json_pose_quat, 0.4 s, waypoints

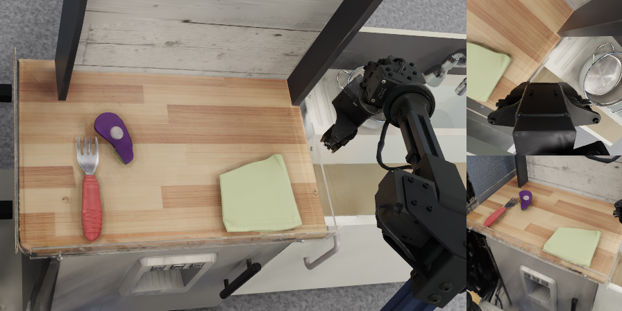R 338 -152 67, 8 -7 -99, 64 -76 11, 43. Camera -14 258 717, 41 -33 -85, -13 -94 31
{"arm": {"position": [0.338, -0.152, 0.067], "rotation": [0.049, 0.938, 0.343, 0.027], "gripper": 0.043}}

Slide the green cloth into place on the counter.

{"arm": {"position": [0.287, -0.065, 0.054], "rotation": [0.007, 0.971, 0.240, 0.007], "gripper": 0.054}}
